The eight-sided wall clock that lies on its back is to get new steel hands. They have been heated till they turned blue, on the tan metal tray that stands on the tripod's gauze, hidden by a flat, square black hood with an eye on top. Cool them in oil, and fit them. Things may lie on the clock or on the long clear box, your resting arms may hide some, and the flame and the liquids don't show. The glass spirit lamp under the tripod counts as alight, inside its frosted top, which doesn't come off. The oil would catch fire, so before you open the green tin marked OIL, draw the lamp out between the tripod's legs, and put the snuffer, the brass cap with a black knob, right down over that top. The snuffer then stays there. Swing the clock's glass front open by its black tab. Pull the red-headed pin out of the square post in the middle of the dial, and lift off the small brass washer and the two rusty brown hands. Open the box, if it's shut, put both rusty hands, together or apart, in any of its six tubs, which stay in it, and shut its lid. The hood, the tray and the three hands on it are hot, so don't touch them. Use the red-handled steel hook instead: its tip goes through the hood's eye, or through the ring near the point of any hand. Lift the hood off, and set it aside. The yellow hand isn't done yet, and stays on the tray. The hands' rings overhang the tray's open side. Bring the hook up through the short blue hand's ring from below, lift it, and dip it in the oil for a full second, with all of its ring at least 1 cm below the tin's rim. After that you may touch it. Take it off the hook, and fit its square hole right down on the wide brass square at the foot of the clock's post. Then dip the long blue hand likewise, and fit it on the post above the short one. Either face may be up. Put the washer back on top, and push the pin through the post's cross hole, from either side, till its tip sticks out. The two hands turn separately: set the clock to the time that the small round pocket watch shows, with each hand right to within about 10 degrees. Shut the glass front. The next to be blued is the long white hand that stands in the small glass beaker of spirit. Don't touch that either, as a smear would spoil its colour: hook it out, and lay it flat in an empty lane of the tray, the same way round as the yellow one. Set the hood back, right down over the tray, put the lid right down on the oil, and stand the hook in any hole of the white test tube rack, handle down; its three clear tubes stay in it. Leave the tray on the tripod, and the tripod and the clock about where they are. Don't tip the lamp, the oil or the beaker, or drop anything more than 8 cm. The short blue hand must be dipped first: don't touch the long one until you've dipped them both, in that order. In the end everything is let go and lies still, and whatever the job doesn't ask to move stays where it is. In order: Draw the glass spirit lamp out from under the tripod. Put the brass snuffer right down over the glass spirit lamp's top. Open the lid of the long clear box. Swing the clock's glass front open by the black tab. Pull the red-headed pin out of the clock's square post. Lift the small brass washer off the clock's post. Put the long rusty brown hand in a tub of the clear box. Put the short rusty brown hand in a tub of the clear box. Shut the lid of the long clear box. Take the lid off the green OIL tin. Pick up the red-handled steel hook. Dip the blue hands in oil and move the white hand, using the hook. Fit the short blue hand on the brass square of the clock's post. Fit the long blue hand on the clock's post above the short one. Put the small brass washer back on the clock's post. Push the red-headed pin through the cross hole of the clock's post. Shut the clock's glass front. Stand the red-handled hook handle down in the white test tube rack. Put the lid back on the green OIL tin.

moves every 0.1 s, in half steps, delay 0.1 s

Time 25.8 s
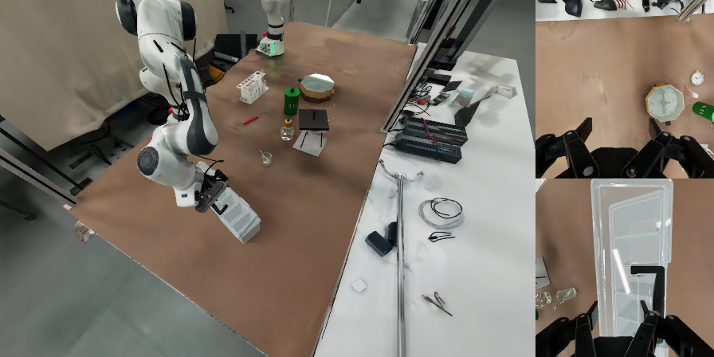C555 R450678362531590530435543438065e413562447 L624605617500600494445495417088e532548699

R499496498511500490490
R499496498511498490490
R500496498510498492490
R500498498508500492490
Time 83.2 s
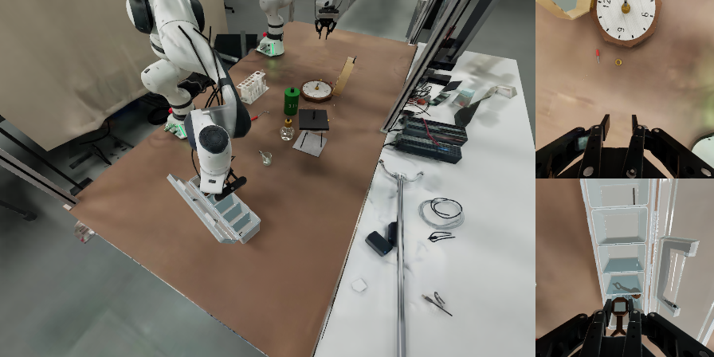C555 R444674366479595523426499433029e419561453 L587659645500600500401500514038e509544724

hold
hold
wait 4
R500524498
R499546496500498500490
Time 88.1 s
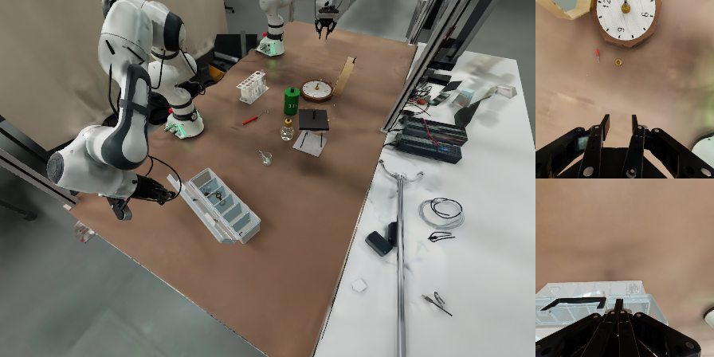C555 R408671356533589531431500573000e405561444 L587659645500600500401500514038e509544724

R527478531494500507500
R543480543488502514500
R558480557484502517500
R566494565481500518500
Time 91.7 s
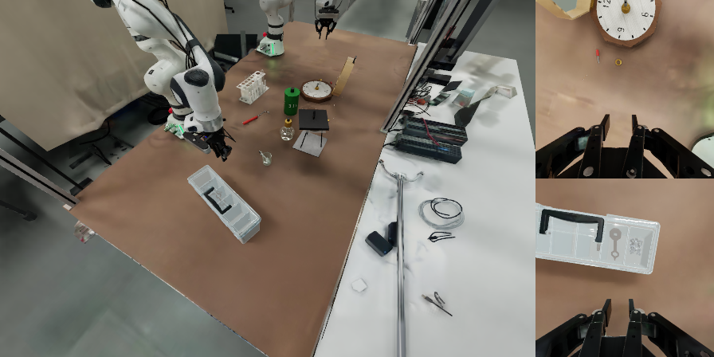C555 R449671404500600501417500556040e378545479 L587659645500600500401500514038e509544724

R559492595500476498500
R555492594500476500500
R557494594500476500500
R561494597500474500500
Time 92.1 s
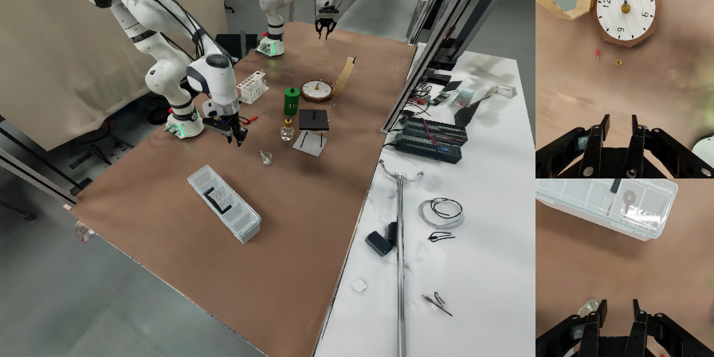C555 R462669423500600500408500539044e375545482 L587659645500600500401500514038e509544724

R559494597500476498500
R559492597500476500500
R559492597500476500500
R559492595502476500500
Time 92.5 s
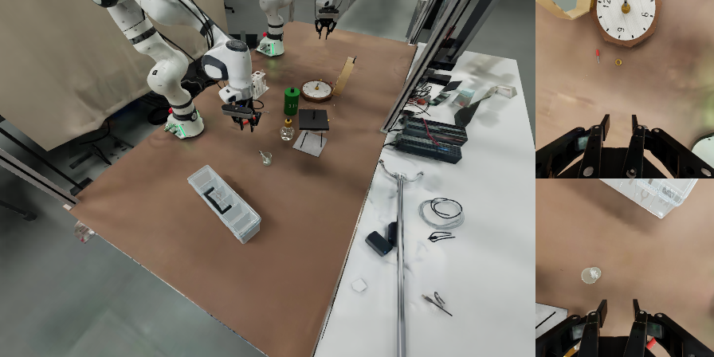C555 R474668444500600499402500520044e376545483 L587659645500600500401500514038e509544724

R560492593502476500500
R560494593502474500500
R561494595500474500500
R559494595500476500500
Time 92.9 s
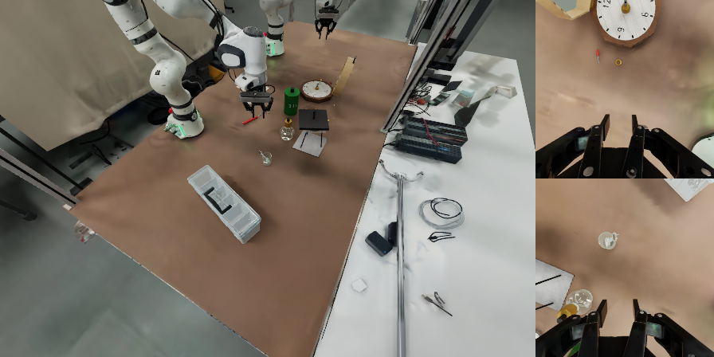C555 R487666463500600500400500500044e382545485 L587659645500600500401500514038e509544724

R561492595500476500500
R559492595502476500500
R560494593502474500500
R560494593502474500500
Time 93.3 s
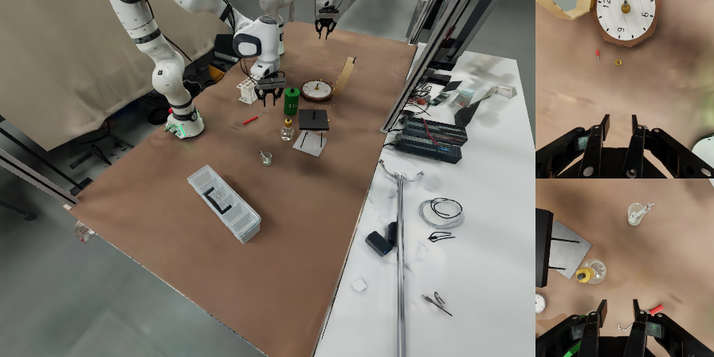C555 R500664483500600500402500480044e392545487 L587659645500600500401500514038e509544724

R562494593500476500500
R562492593500476500500
R560492593500474500500
R560492593501476502500
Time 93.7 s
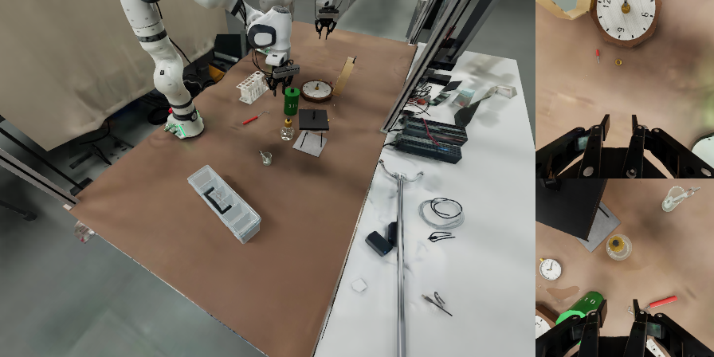C555 R513663503501600499408500461044e404547491 L587659645500600500401500514038e509544724

R559492595501476502500
R562494593500474500500
R556498590500476500500
R554502583500478500500
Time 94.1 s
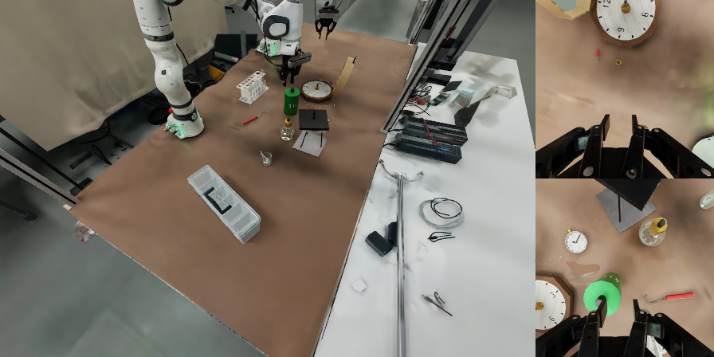C555 R525662523500600500417500445044e415551496 L587659645500600500401500514038e509544724

R535520550500486502500
R518536521
R502526500
R502504500
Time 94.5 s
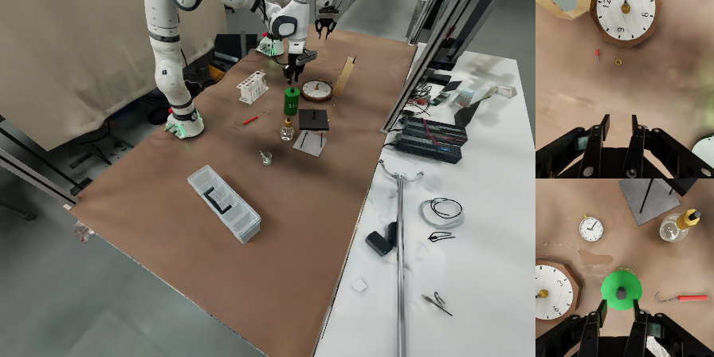C555 R530668530499600499420499440044e423555499 L587659645500600500401500514038e509544724

R498494500
hold
hold
hold
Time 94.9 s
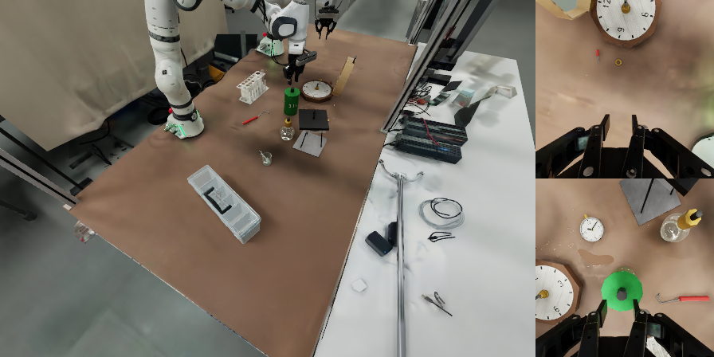C555 R530667530499600499420499440044e423555499 L587659645500600500401500514038e509544724

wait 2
R500512498500510498500
R499524496500522498500
R499544496500516498500
R502554499500508500500
R504542501
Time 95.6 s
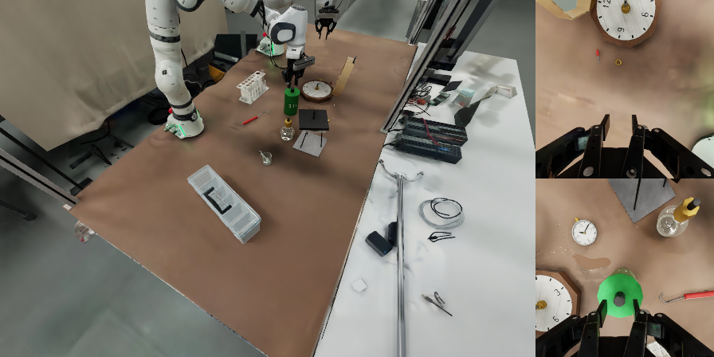C555 R529675529500600500414500449044e424556499 L587659645500600500401500514038e509544724

R504524501
R501504502
hold
hold
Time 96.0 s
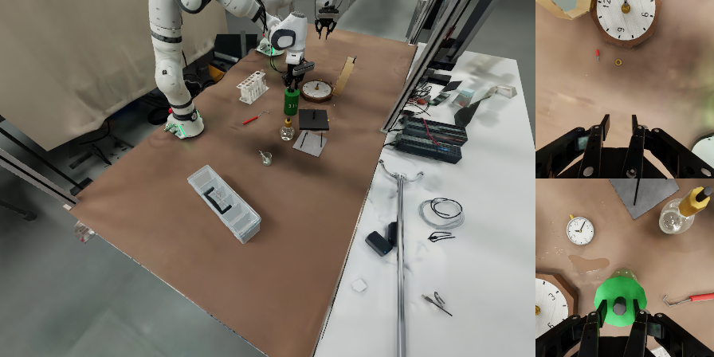C555 R530678529500600500414500449044e426557500 L587659645500600500401500514038e509544724

hold
R500500500500500500460
R500500500500500500460
R500500500500500500460
R500500500500500500469
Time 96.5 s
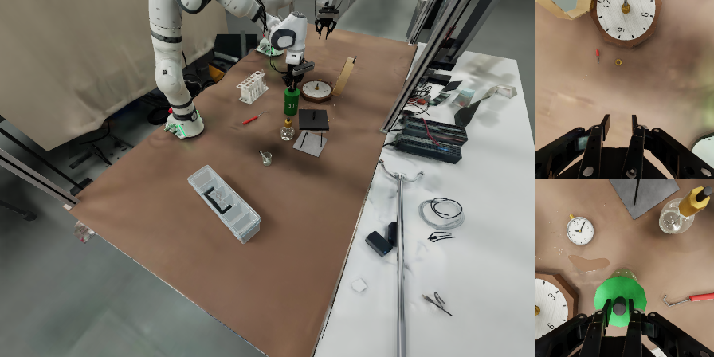C555 R530678529500600500414500449021e426557500 L587659645500600500401500514038e509544724

R500500500500500500479
R500500500500500500479
R500480500500500500479
R500462500
R489446522500496500490
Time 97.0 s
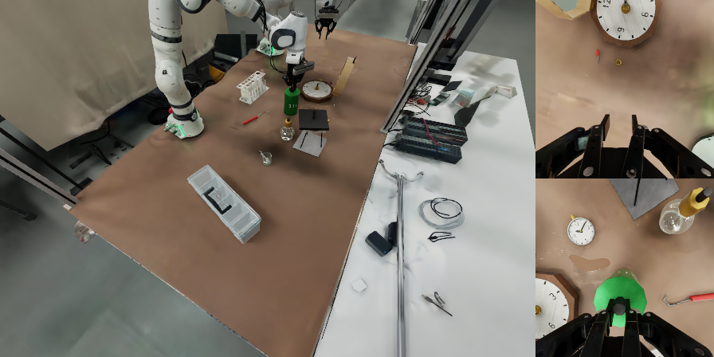C555 R530675529501600500414500449021e425556500 L587659645500600500401500514038e509544724

R479448542500490502490
R466480580500484502490
R460506595500480500490
R457528603500480500490
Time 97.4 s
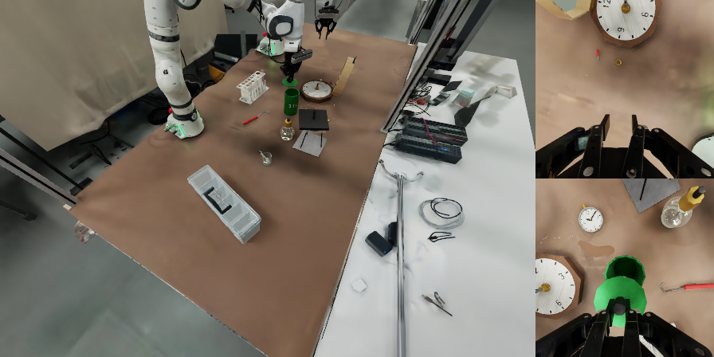C555 R524669544500600500420500440021e422555502 L587659645500600500401500514038e509544724

R462532598500482500490
R475562568500486500490
R487590546500492498490
R498614516
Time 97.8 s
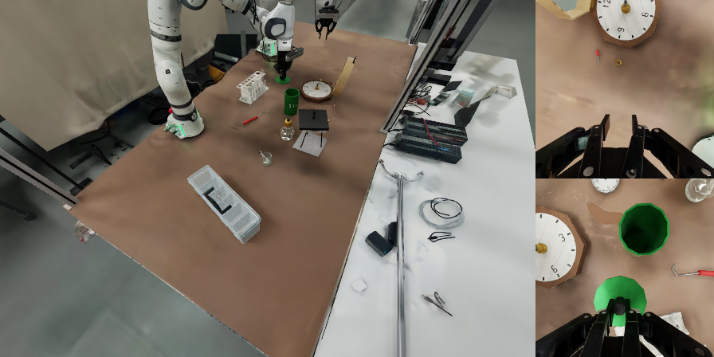C555 R517682560500600500427500432021e426558507 L587659645500600500401500514038e509544724

R503612505
R504592499
R504578499
R501550502
